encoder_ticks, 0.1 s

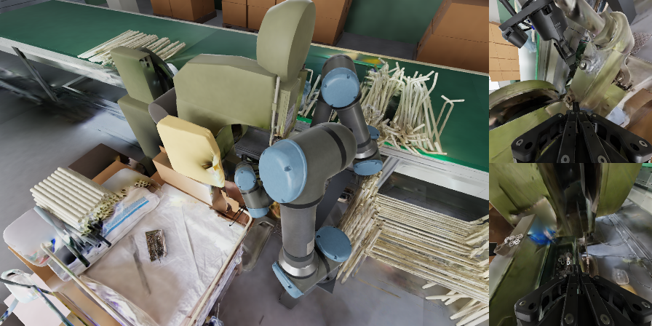R joints 107 -57 148 -227 -91 23, 433 -47 78, 71 17 -68, -2 -97 -26, 4. L joints 61 -74 142 -203 -112 112, 459 87 165, 36 -65 -67, -32 59 -74, 0. Camera 123 682 984, 32 -57 -76, -87 -49 0
3262,1405,3727,-534,1010,2311,4,2739,1210,3662,-262,773,3321,0

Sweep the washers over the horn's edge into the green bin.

3260,1397,3718,-517,1017,2309,0,2742,1214,3656,-258,771,3322,0
